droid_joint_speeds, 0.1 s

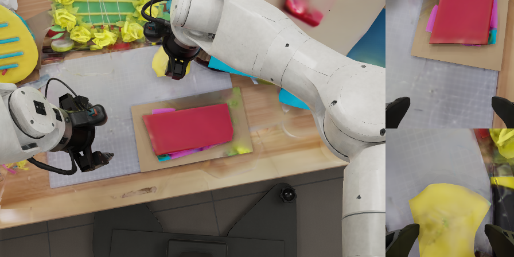R joints -11 -81 -11 -55 37 42 48, 500 43 48, 3 27 -96, 99 -12 0, 66. L joints 129 71 -85 -125 -95 -7 -11, 315 189 98, 11 -31 -94, -94 -34 0, 81. Camera 142 -3 893, 23 1 -97, 0 -100 -1

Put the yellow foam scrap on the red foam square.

[0.03, 0.03, 0.00, -0.07, 0.00, 0.05, -0.01, 0.35, -0.01, -0.01, 0.02, 0.01, 0.02, -0.01, -0.02, 0.00]
